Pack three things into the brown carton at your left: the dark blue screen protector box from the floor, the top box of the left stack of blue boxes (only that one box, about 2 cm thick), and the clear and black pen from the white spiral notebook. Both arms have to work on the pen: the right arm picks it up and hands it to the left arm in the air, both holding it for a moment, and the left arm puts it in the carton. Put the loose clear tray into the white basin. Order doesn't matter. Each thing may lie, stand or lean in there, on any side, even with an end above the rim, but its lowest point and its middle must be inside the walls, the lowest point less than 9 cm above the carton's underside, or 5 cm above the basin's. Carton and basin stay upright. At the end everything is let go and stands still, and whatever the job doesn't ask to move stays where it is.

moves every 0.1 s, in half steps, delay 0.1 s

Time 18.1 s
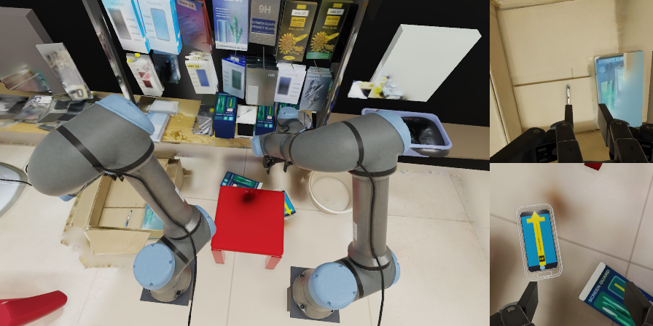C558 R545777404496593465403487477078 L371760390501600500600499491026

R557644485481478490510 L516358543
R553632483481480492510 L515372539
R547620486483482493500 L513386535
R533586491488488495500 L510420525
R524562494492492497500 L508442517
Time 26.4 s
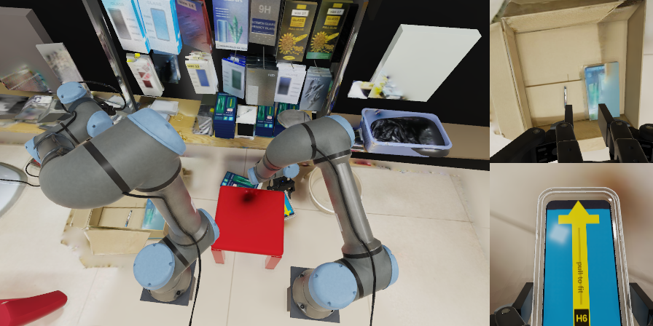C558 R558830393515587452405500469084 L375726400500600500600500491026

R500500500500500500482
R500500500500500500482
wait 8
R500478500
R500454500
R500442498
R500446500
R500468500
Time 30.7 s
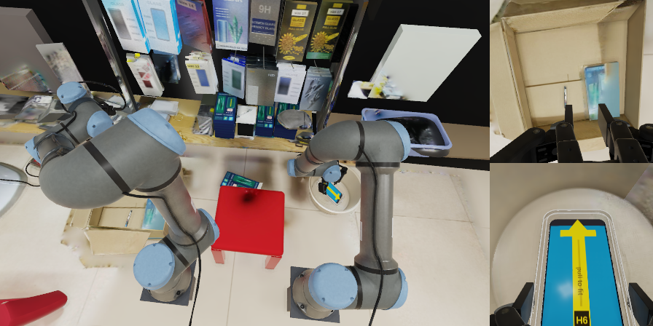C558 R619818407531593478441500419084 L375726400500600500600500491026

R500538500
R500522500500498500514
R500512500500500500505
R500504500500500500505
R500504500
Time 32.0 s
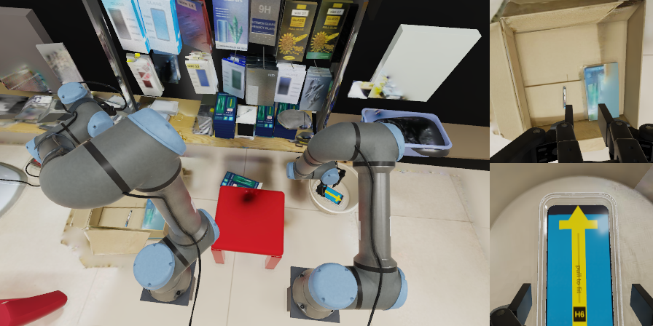C558 R619823407530593478442500419085 L376727400501600500600499492023

R459388516508516503500 L594574500505478486500
R430372524514526505491 L616592498504474482500
R416372529516532505491 L624596499504474482500
R385404534518540504480 L628600499502472480490
R363438538518548504488 L628600499500472480490
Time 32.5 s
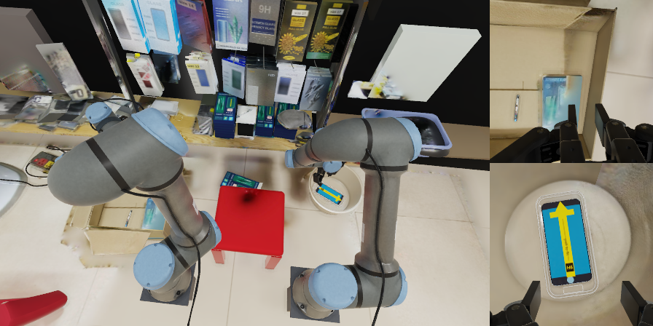C558 R607798411524595481429505430074 L400745400513599505599487510020

R345484538516552505489 L628600499500472478491
R343502536514552505500 L628600499500472478500
R343524536512550505491 L630600499500472478500
R344534534510550503491 L628600497498472478500
R346544533510550503492 L630600497496474476500
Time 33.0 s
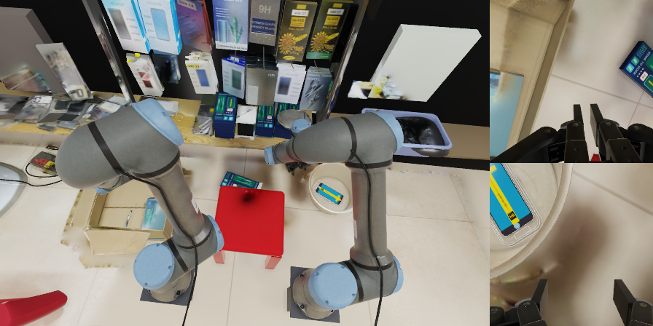C558 R572796419514598485407508464058 L429768400527596510590471532010

R346546531508550503500 L628600499496474476500
R348552529508548503489 L630600499496474476490
R348554531506548503489 L628600497496474476490
R350558529506548503489 L628598497494474476490
R352558529505548506500 L628598497492474477500
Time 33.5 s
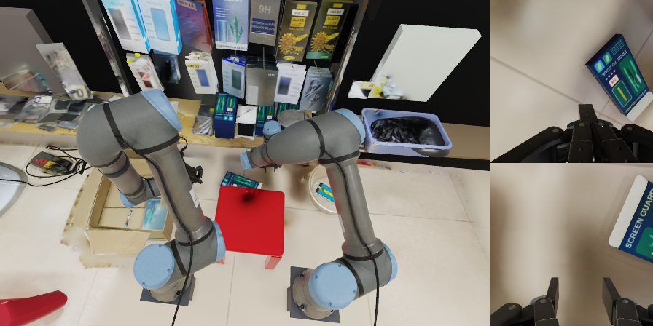C558 R538807426507599487400507503042 L458790400542590515575457550001

R364556526502544504500 L630600497492474477500
R376552525502540504500 L628600497492476477500
R409538518502530502500 L614588498492480479500
R437526512502520502500 L598576499492482481500
R470512505500508502500 L574558500495486484500
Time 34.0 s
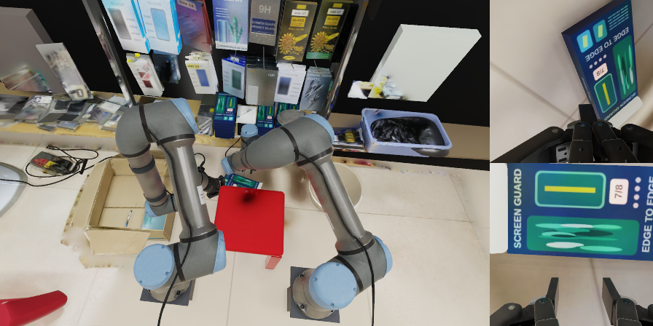C558 R511818432500599489406504533042 L486812400554582519556448565001

R486504501 L560548497495488488500
L532524497497494494500
L514510499
hold
hold
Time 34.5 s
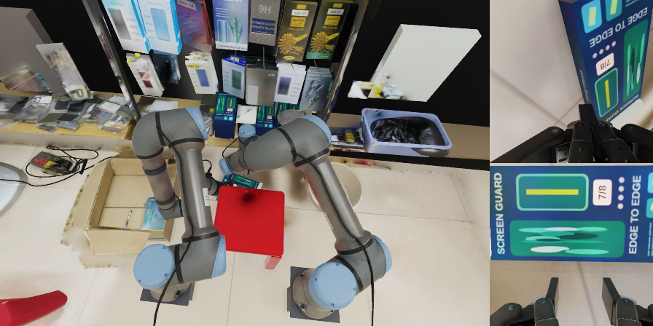C558 R508819432499599488407503536042 L495819400558579520548447570001

hold
R498518498 L508516503
R498536496 L516532505
R497548494 L519542506
R497542494 L512538503
R495528492 L506524505
R495516490 L505514508
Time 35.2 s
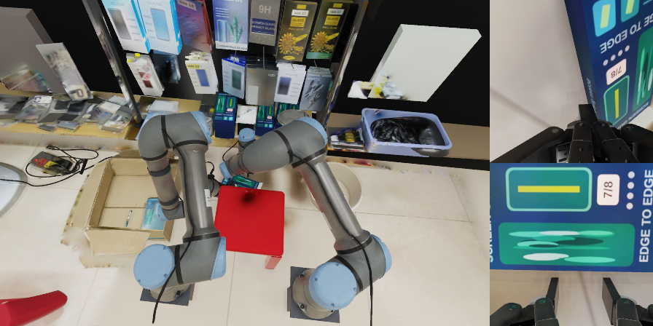C558 R508826431499599489407503536042 L498825401558579520548447570001

R493506489 L505506510
R495506486 L505504510
R497504490 L503502506
R497502492 L500500504
R497502492 L500498504
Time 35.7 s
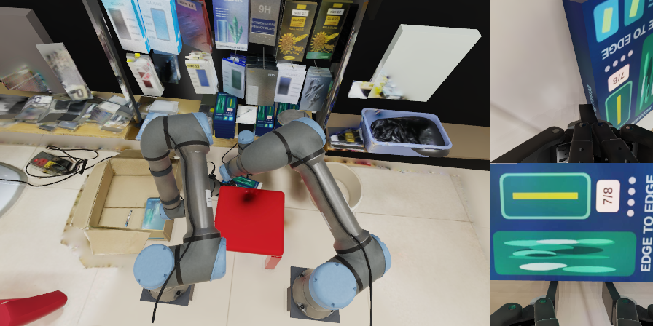C558 R507827430499599489407503536042 L499827402558579520548447570000

R497502494 L500498504
R497502494 L500498504
R497502494 L500498504
R497502494 L500498504
R497502494 L500498504
R497502494 L500498504
R497502494 L500498504
R497502494 L500498504
R497502494 L500498504
R497502494 L500498504
R497484492498504498500 L496480504500504498500
R495464492496506496500 L492460505500506498500
R495454492496508496500 L490448505500508496500
R493458493496506496500 L490452505500506498500
R495476492 L494470505
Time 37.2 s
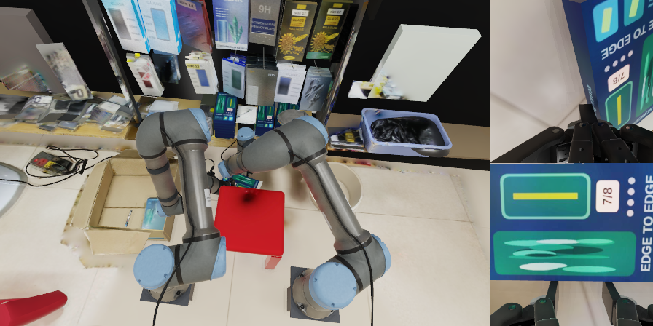C558 R507822430500599488408505539042 L498821402560578517550447569000

R495490492 L498484504
R497502494 L500496504
R495502494 L500498504
R495502494 L500498504
R495502494 L500498504
R495502494 L500498504
R495502494 L500498504
R495502494 L500498504
R495502494 L500498504
R495502494 L500498504
R495502494 L500498504
R495502494 L500498504
R493482493496502498500 L494476505498504498500
R491462491494506497500 L490454505496506496500
R489430491490512495500 L480418506491512493500
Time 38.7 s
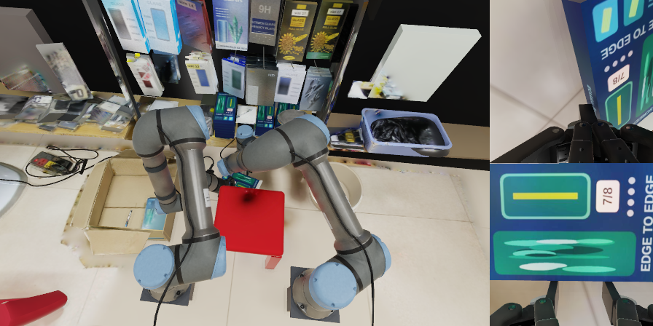C558 R507818429501599487409507541042 L497816402561578514551448569000

R487414489485514493500 L477400508489514493500
R485400489483516493500 L473386508487518491500
R485398487485516493500 L474386506489516491500
R484396483487518493500 L472386504491518491500
R484394481487518491500 L472384502491518493500
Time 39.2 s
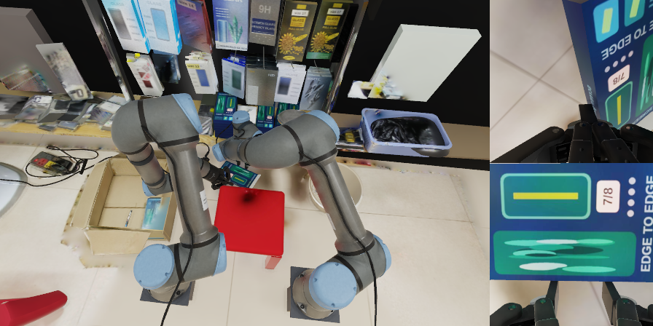C558 R505797427505597476415516550042 L492794402567575499556451567000

R484392475487520493500 L472384498491520493500
R485392471489522493500 L472386496493520493500
R485390463494524495500 L471388490495524492500
R486388459493526493500 L471388485497526492500
R487388445497528494500 L472390474501528494500
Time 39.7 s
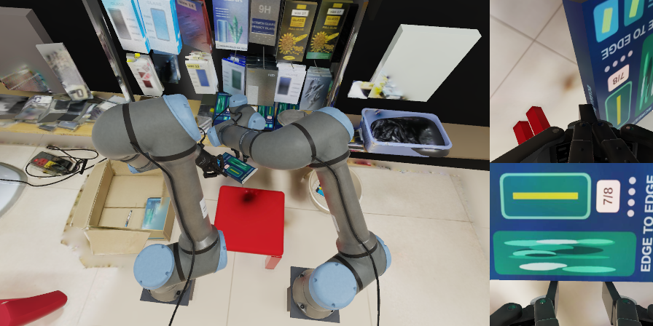C558 R503773422506595469426525562042 L485769399569570482564452561000

R488390437500532496500 L471392468503530494500
R491402420508534497500 L474408454510534497500
R492412410512538499500 L475420446514538497500
R497436396516538503500 L482446433520538500500
R499452392518540504500 L486460429520540502500
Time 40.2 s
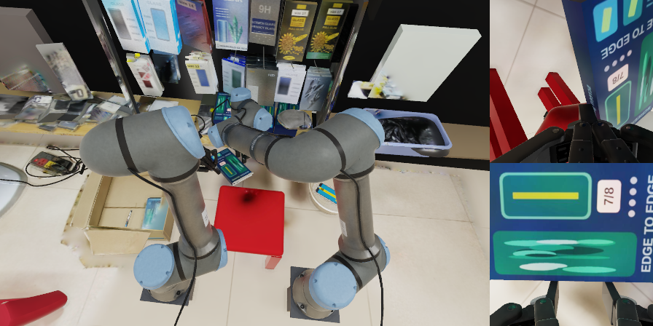C558 R503751406501596472446524581042 L479748389565569468576448539000

R498468388521538506500 L490476427522538504500
R498472386520540504500 L490478427522540504500
R496478384520540504500 L491484424520540502500
R494480384518542504500 L489484425520542502500
R493504418512528503500 L495506446512530501500
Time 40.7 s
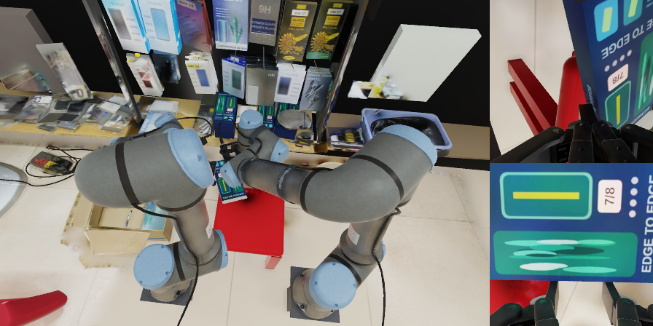C558 R504744381492599490474508596042 L476742372551577461584446505000

R492522453506516503500 L499526470508516499500
R493536487 L503538492
R493532493 L504534496
R498518498 L498520500
R502508500 L494508499
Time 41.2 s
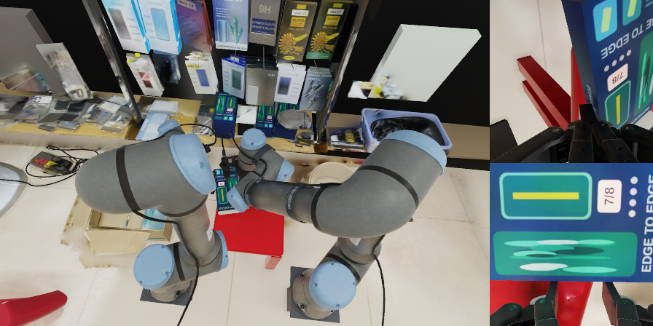C558 R504749373490599495485503599042 L475747366546579460584447493000

R510496501 L488498497
R516494503 L484494495
R512494501 L488496497
R506498499 L494498499
hold
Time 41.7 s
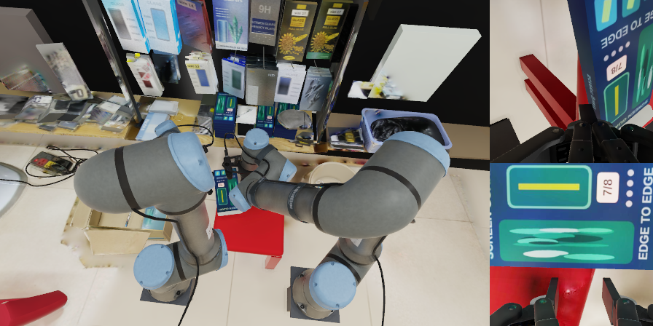C558 R505748373489599495484503599042 L473747366547579460584446494000

hold
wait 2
R518486502 L486486501504506498514
R535470505 L472470500509510493500
R575454513500500498500 L469478511528530479500
R602450519 L476498520545546468491
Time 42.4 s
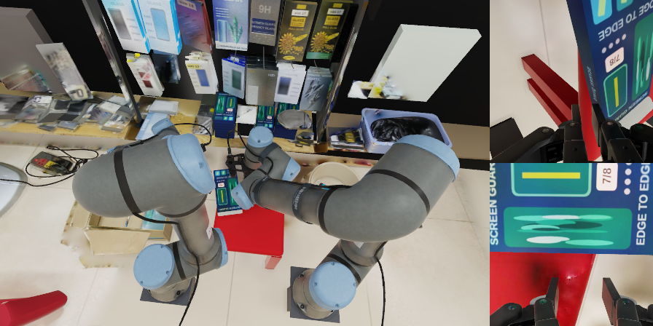C558 R510745374489599495484504599042 L470744366547579461582444487014

R633454529502500496500 L481516530561564459500
R643460530504500496500 L481518530567566458500
R651464531503500494500 L481520530571568460508
R651466531504500496500 L483520530571568462508
R651466533504500496500 L482518528573568466517
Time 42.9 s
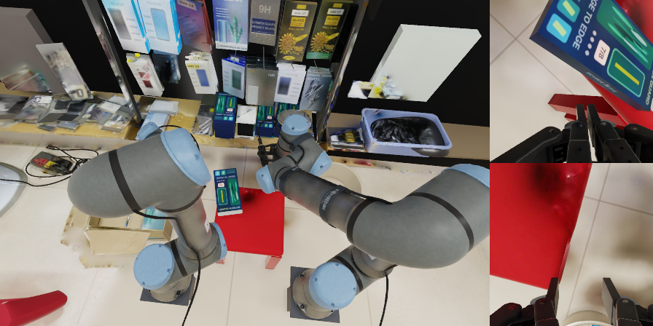C558 R540736379493600496484503599042 L465747373556579475543447427008

R651466533504500496500 L484516527573568467510
R651464531503500494500 L488512525576566471509
R651466531 L494508525578566473500
R651466531504500496500 L500500522580566477512
R651466533502500496500 L502496520580564479512
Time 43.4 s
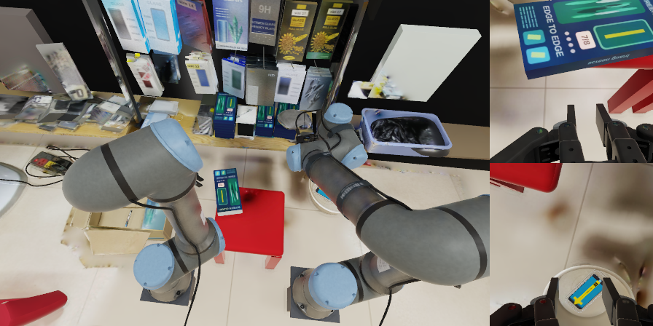C558 R575728386496600498485501599042 L462750379565576489486498401022

R637468528501500494500 L508488517583564481511
R625472527 L511484515585562483500
R590482518502500496500 L519476512587560486514
R565486514 L523472510587558488514
R529494506 L527468506582552491514
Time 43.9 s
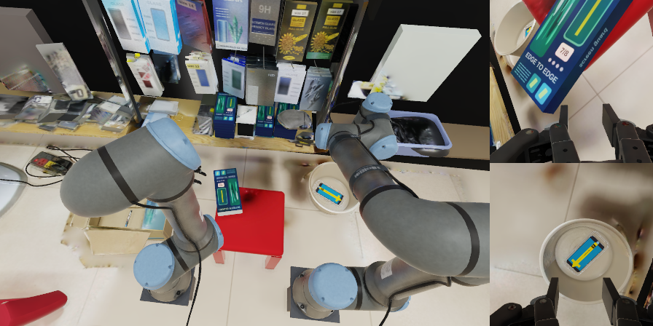C558 R602722392499600499485501599042 L464746382573568504447559439041

R512496505 L528468504574546494500
L522476500552532497500
L516482501536522499500
L506492499516510499500
L504496500508504497500
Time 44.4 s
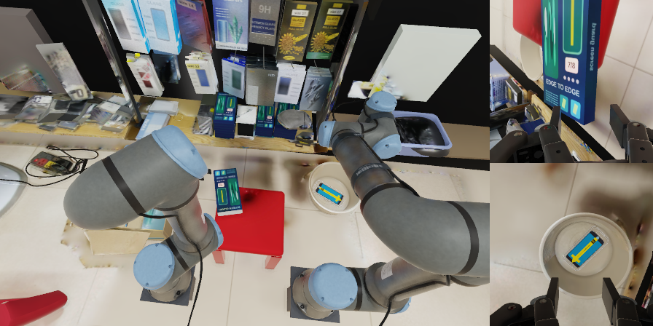C558 R605721392500600500485500599042 L469741383577562512439578489048

hold
hold
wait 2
L502506500501500486500
L504512502504500474500
L505524506507500447500
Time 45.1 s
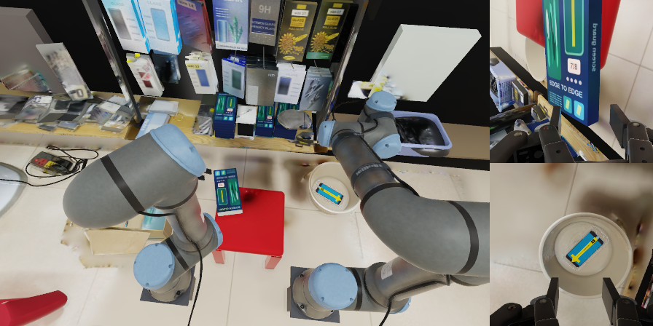C558 R605721392500600500485500599042 L469741383581558512443582491048

L507530507510502433500
L511532509512502429500
L517528509511502437500
L527518508507500461500
L535512509504500478500
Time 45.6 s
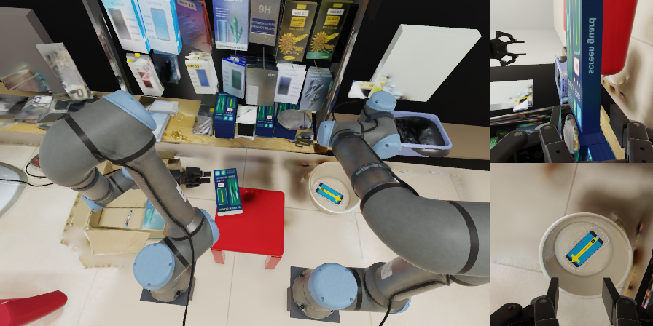C558 R605721392500600500485500599042 L472747384598513514487599498048

L537504505
L530504503
L518502502500500502460
L510502501500500502460
L502500502500500500460
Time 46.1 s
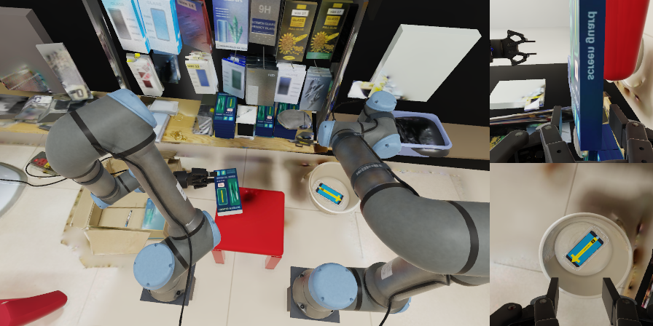C558 R605721392500600500485500599042 L478748385599507514493600499039

L500500500500500500470
L500500500500500500480
L500500500500500500480
L500498502500500500480
hold
